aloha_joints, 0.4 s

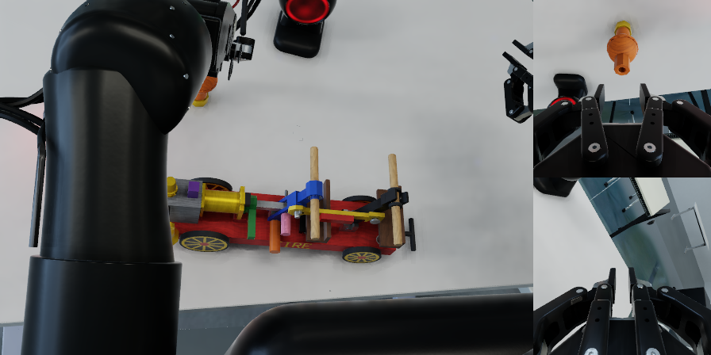R joints 77 -62 -19 109 53 -19 30, 479 -305 242, 88 7 -47, 44 -47 77, 17. L joints -108 0 63 -63 8 -16 4, 531 123 164, 49 -13 -86, 22 97 -2, 44. Camera 3 197 883, 41 -18 -89, -9 -98 16
[-1.891, 0.001, 1.108, -1.106, 0.138, -0.285, 0.063, 0.50, 1.342, -1.087, -0.334, 1.899, 0.920, -0.329, 0.520, 0.19]

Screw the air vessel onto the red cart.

[-1.763, -0.027, 1.058, -0.963, 0.202, -0.317, 0.082, 0.50, 1.342, -1.087, -0.334, 1.899, 0.920, -0.329, 0.520, 0.21]
